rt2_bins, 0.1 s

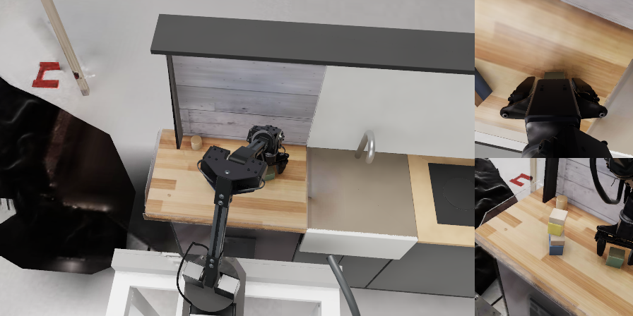R 309 -107 27, -1 0 -100, 28 -96 -1, 50. Camera -239 -61 995, 51 3 -86, 6 -100 0

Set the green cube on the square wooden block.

0 129 129 128 128 128 129 17
